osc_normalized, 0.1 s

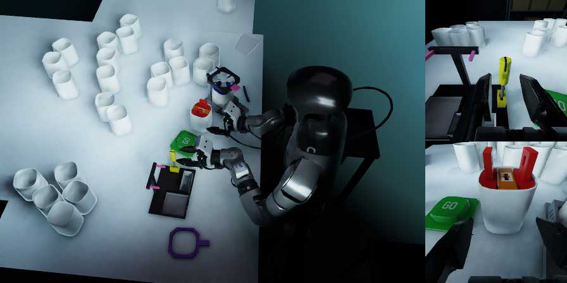R 333 -144 52, 95 -2 -32, -2 -100 1, 79. L 367 68 110, 97 18 -18, 19 -98 1, 36. Camera 58 608 1090, 20 -53 -83, -94 -35 0

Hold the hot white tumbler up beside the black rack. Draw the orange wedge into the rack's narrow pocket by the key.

[-0.002, -0.004, -0.002, 0.000, 0.000, 0.000, -1.00, 0.000, 0.000, 0.000, 0.000, 0.000, 0.000, 0.09]
